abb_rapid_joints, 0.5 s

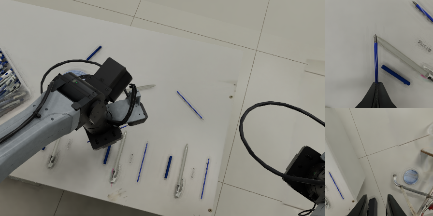R joints -30 84 88 -79 -2 -8, 260 -338 228, 25 -10 -96, -39 -92 0, 20. L joints -22 100 70 -58 2 30, 291 64 68, 2 -5 -100, -79 -61 1, 2. Camera 134 -104 812, 31 7 -95, 22 -97 0
T_ROB_R: MoveAbsJ [-30.5,84.4,88.3,-78.6,-2.2,-7.6], vmax, fine, tool0;
T_ROB_R: g_MoveTo 20.1;
T_ROB_L: MoveAbsJ [-22.1,100.4,70.0,-57.8,1.9,29.9], vmax, fine, tool0;
T_ROB_L: g_MoveTo 1.8;

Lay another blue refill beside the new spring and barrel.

T_ROB_R: g_MoveTo 20.2;
T_ROB_L: MoveAbsJ [-15.0,88.2,57.1,-53.6,0.2,9.6], vmax, fine, tool0;
T_ROB_L: g_MoveTo 0.0;
